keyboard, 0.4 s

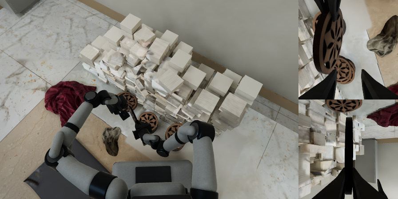R -56 1086 345, -40 47 79, -89 -1 -45, 9. L -137 1040 396, 24 97 -9, -81 15 -57, 35. Camera 1382, 1 91 41, 100 -1 0

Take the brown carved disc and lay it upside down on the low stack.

R> x9 L> d19 f1 w7 k5 e3 j2
